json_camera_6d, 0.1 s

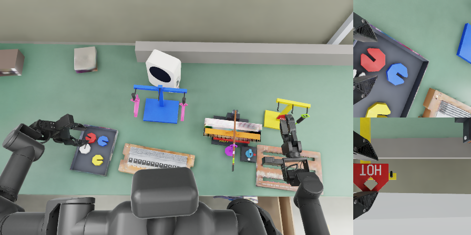R 468 2 1168, -4 -93 36, 0 -36 -93, 54. L -428 86 1285, 53 16 83, 30 88 -36, 60. Camera 1278, 1 -38 -92
{"right": {"position": [0.468, 0.002, 1.168], "rotation": [-0.999, 0.038, -0.012, -0.002, -0.356, -0.935], "gripper": 0.054}, "left": {"position": [-0.428, 0.086, 1.285], "rotation": [0.793, -0.441, -0.420, 0.303, 0.883, -0.358], "gripper": 0.060}}

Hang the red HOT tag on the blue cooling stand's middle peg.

{"right": {"position": [0.409, 0.003, 1.153], "rotation": [-0.998, 0.056, -0.018, -0.003, -0.358, -0.934], "gripper": 0.012}, "left": {"position": [-0.437, 0.081, 1.266], "rotation": [0.795, -0.440, -0.417, 0.301, 0.884, -0.358], "gripper": 0.061}}
